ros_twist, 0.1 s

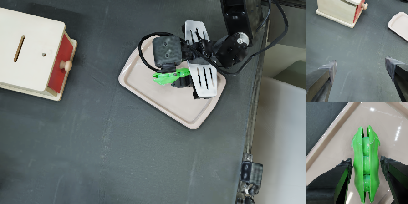R -115 -175 53, 48 15 -87, 31 -95 0, 32. L 78 156 183, 21 -87 -45, -92 -33 21, 61. Camera -106 19 700, 4 -19 -98, -98 -19 0

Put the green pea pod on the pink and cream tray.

right_twist: {linear: {x: -0.002, y: 0.005, z: -0.019}, angular: {x: 0.00, y: 0.00, z: 0.00}}
right_gripper: {position: 0.025}
left_twist: {linear: {x: 0.000, y: 0.000, z: 0.000}, angular: {x: 0.00, y: 0.00, z: 0.00}}
left_gripper: {position: 0.061}
